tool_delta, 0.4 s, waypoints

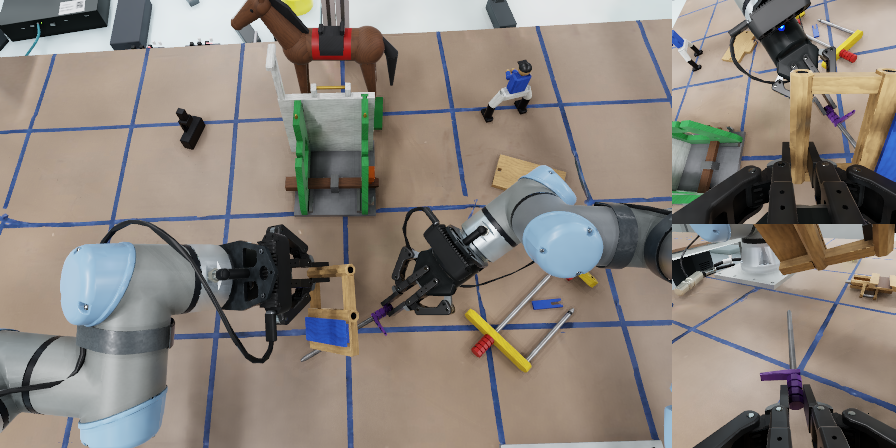R 57 727 168, -74 52 -43, -50 2 87, 15. L -57 603 190, 63 73 25, 5 29 -96, 16. Camera 791, -5 91 40, 100 5 0

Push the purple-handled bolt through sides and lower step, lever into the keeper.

R428561320493510552485 L500500500500500500484
